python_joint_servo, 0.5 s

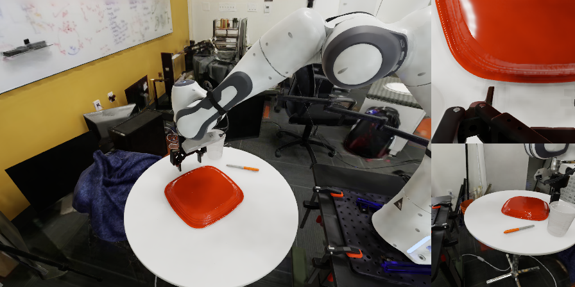R joints -5 51 -8 -86 8 136 24, 695 -140 28, 1 1 -100, 67 75 1, 87. Camera 461 462 601, 17 -79 -58, -98 -22 1
arm.servo_j([-0.092, 0.888, -0.133, -1.504, 0.147, 2.376, 0.426])
arm.gripper.move(0.087)

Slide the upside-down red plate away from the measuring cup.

arm.servo_j([-0.028, 0.837, -0.150, -1.658, 0.163, 2.463, 0.546])
arm.gripper.move(0.088)
